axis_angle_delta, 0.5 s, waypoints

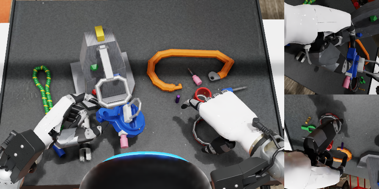R 284 -119 89, 13 42 -90, 84 43 32, 86, tips 6 47 185, -4 152 180, -14 82 116, -32 84 115, -51 89 116. L 287 63 144, 15 -98 -11, -98 -16 11, 26, tips -2 -79 182, -12 -122 179, -21 -81 116, -38 -83 114, -56 -87 113. Camera 2 17 861, 42 -3 -91, -1 -100 3

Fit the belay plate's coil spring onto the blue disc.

right position: 1.2 -2.9 -2.6; rotation: -0.96 0.29 0.03 16.8; gripper: 9.2; middle: 0.0 0.0 0.0
left position: 0.1 0.8 -0.5; rotation: 0.72 -0.66 -0.22 18.2; gripper: 0.0; thumb: 0.0 0.2 0.1; index: 0.0 0.0 0.0
